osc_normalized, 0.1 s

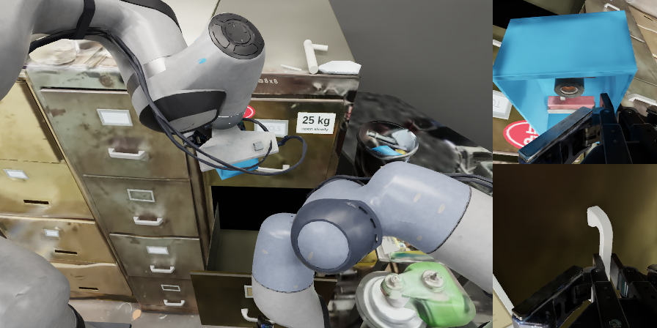R 189 10 871, 90 6 -43, -44 15 -89, 13. L 346 138 1391, 46 21 -86, -42 91 0, 4. Camera -192 37 1828, 74 3 -67, 4 -100 0

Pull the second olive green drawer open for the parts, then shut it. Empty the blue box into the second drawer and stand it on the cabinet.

[0.000, -0.002, 0.000, 0.000, 0.000, 0.000, 1.00, 0.000, 0.000, 0.000, 0.000, 0.000, 0.000, 1.00]
